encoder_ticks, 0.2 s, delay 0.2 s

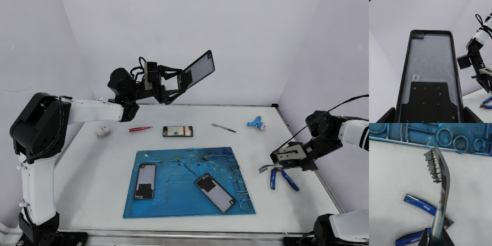R joints -5 76 51 -57 -23 -106, 240 -357 107, 16 37 -92, 96 17 23, 14. L joints -30 115 83 62 56 4, 381 24 367, 1 -96 27, -86 -15 -49, 74. Camera -168 5 656, 76 1 -65, 2 -100 1
1988,2912,2627,1399,1784,839,14,1711,3359,2994,2756,2687,2098,74

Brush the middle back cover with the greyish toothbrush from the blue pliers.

2083,2874,2684,1422,1812,899,0,1672,3337,2939,2578,2647,2167,63
